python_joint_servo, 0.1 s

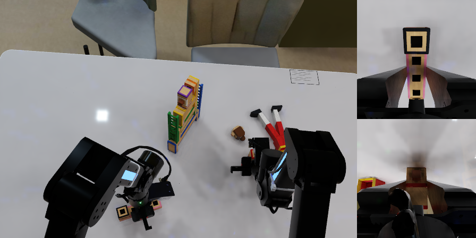R joints -5 141 47 53 -2 -5, 432 -275 25, 71 -2 -70, 2 100 0, 31. L joints -31 130 62 -21 1 43, 281 83 45, -4 3 -100, 96 29 -3, 31. Camera 6 -11 1023, 50 -2 -86, -4 -100 1
right.servo_j([-0.084, 2.459, 0.823, 0.933, -0.042, -0.094])
right.gripper.move(0.031)
left.servo_j([-0.537, 2.269, 1.080, -0.366, 0.022, 0.756])
left.gripper.move(0.031)

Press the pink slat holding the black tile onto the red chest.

right.servo_j([-0.084, 2.460, 0.823, 0.923, -0.040, -0.093])
right.gripper.move(0.000)
left.servo_j([-0.543, 2.304, 1.082, -0.291, 0.023, 0.813])
left.gripper.move(0.000)
